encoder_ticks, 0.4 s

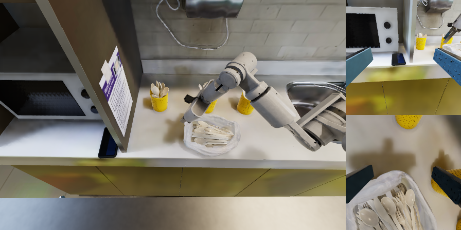R joints -35 88 44 -77 36 88 -10, 529 -75 109, 36 26 -89, 82 -55 17, 94. L joints -29 -66 149 -107 145 76 -119, 159 280 136, 100 -9 1, -9 -100 0, 94. Torso joints 308. Base. Head 0 52. Camera 60 -1 681, 62 0 -78, -1 -100 0
1653,3049,2548,1175,2453,3054,1934,94,1714,1303,3743,835,3697,2912,691,94,308,0,0,2048,2048,2635

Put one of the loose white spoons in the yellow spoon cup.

1747,3023,2554,1300,2596,3205,1673,94,1714,1303,3743,835,3697,2912,691,94,308,0,0,2048,2048,2635
